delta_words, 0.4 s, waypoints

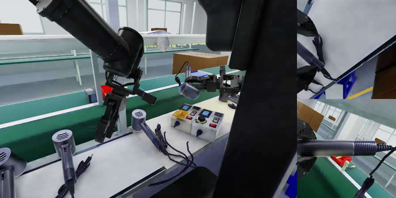R 226 258 821, -90 11 43, 31 86 41, 34. L -153 322 408, -34 87 -36, -9 -41 -91, 60. Camera 459, 0 40 92, 100 0 0

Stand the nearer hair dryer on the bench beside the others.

R right 2 up 9 near 64 tipaway 10 tipleft 8 close 34 L right 54 up 8 away 36 tipaway 2 ccw 12 tipright 4 open 1
